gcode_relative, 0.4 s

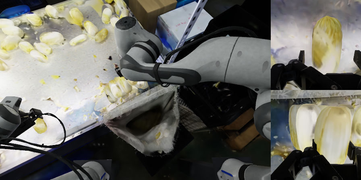R 504 165 160, 0 1 -100, -43 90 1, 53. L 268 687 60, 0 -1 -100, -63 77 0, 88. Camera 132 140 830, 38 -1 -92, -2 -100 0

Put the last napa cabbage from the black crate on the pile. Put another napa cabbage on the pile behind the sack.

T1 G91 G1 X0.0 Y0.1 Z-28.2 A0.0 B0.0 C0.0 S13.2
T2 G91 G1 X-0.5 Y0.1 Z-29.2 A0.0 B0.0 C0.0 S83.4
